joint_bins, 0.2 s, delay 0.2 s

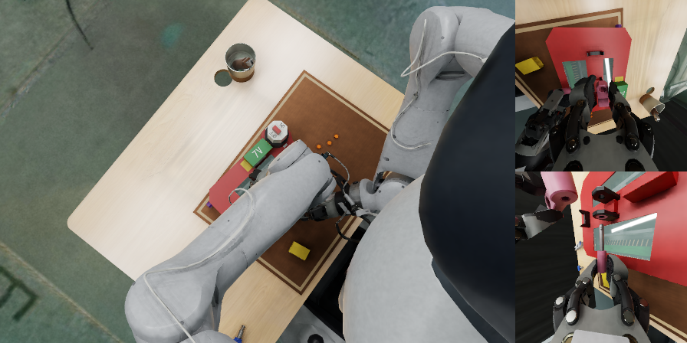R joints -37 -63 -48 -94 42 -9 -58, 203 -16 87, 59 59 -55, -9 -63 -77, 15. L joints 15 -89 26 -87 -142 -4 76, 296 7 149, 24 19 -95, 97 -15 21, 20. Camera 224 105 1109, 10 -14 -98, -80 -60 0

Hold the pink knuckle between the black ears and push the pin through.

128 128 128 128 128 128 128 0 122 122 139 132 118 123 118 0
